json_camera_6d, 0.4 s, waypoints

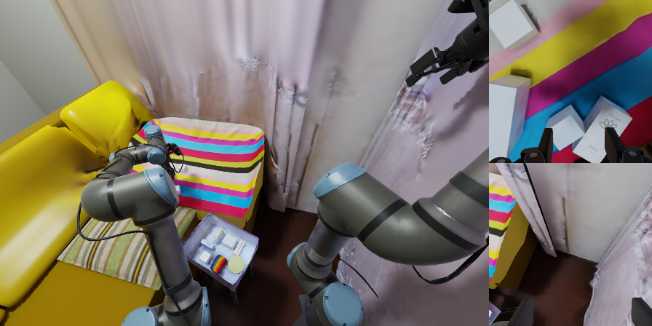R 465 -207 535, -1 28 96, 100 -8 4, 88. L -424 71 1181, 3 71 71, 70 49 -52, 51. Camera 977, -3 -71 -71
{"right": {"position": [0.465, -0.207, 0.535], "rotation": [-0.088, -0.958, 0.274, 0.996, -0.081, 0.038], "gripper": 0.088}, "left": {"position": [-0.424, 0.071, 1.181], "rotation": [0.713, -0.511, 0.480, 0.701, 0.490, -0.519], "gripper": 0.051}}

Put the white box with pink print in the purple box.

{"right": {"position": [0.465, -0.207, 0.535], "rotation": [-0.088, -0.958, 0.274, 0.996, -0.081, 0.038], "gripper": 0.088}, "left": {"position": [-0.483, 0.031, 1.231], "rotation": [0.839, -0.404, 0.365, 0.543, 0.579, -0.608], "gripper": 0.051}}
